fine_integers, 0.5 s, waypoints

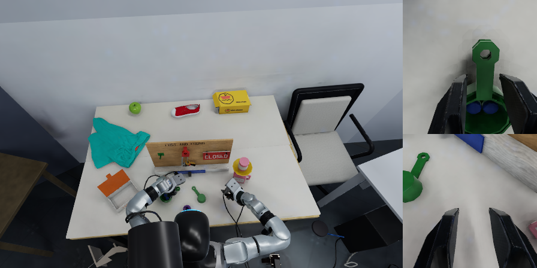R 307 -154 65, 58 57 -58, 70 -71 0, 29. L 317 108 37, 9 -16 -98, -88 -48 0, 31. Camera -82 -23 1177, 55 -2 -84, -5 -100 -1
30669,-15440,6500,-23277,-9570,-12085,2950,31692,10790,3689,26157,-15436,2378,3111

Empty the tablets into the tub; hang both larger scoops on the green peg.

30668,-15441,6489,-23279,-9570,-12080,3000,31781,10793,3315,26183,-15446,2410,392
